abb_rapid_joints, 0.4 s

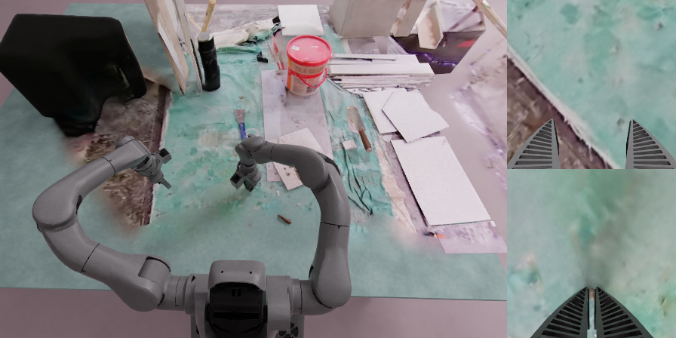R joints 66 -7 -135 -82 39 -3 57, 509 1 15, 1 0 -100, 64 77 0, 7. L joints -96 61 154 -109 -82 62 -14, 506 400 92, 25 7 -97, -65 -73 -22, 99. Camera -88 -44 1187, 52 2 -86, 3 -100 -1
T_ROB_R: MoveAbsJ [66.2,-6.8,-135.2,-82.3,39.5,-3.4,57.3], vmax, fine, tool0;
T_ROB_R: g_MoveTo 7.4;
T_ROB_L: MoveAbsJ [-96.4,60.6,153.8,-108.9,-81.7,61.7,-14.1], vmax, fine, tool0;
T_ROB_L: g_MoveTo 98.7;

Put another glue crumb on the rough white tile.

T_ROB_R: MoveAbsJ [69.1,-8.3,-134.4,-83.0,40.2,-2.2,59.9], vmax, fine, tool0;
T_ROB_R: g_MoveTo 0.0;
T_ROB_L: g_MoveTo 100.2;
